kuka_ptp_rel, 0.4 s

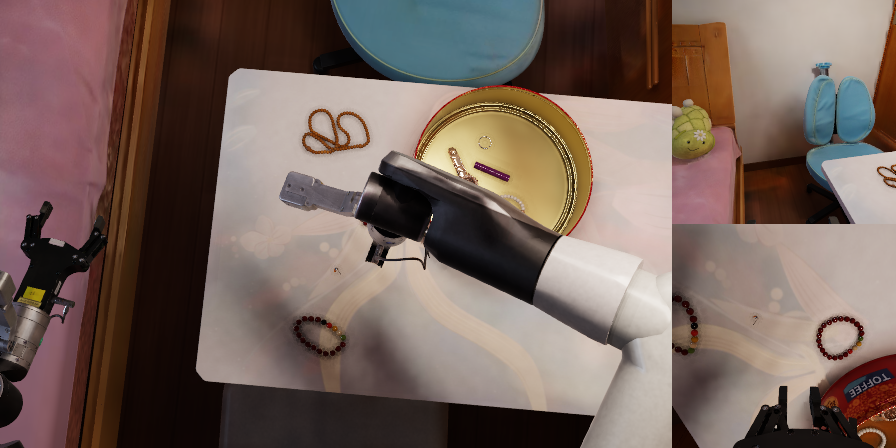R joints 100 19 -114 -88 81 68 17, 398 -35 104, 0 1 -100, 96 -27 0, 21. L joints 37 21 -37 -123 -31 23 -29, 374 391 181, 94 -17 -28, -17 -99 3, 69. Camera 216 14 1303, 16 2 -99, 10 -100 0

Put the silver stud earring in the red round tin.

R: PTP_REL {A1 -2.58, A2 -5.79, A3 -1.92, A4 1.71, A5 20.59, A6 -2.64, A7 -20.32}
R: GRIP(22.2)
L: GRIP(69.4)
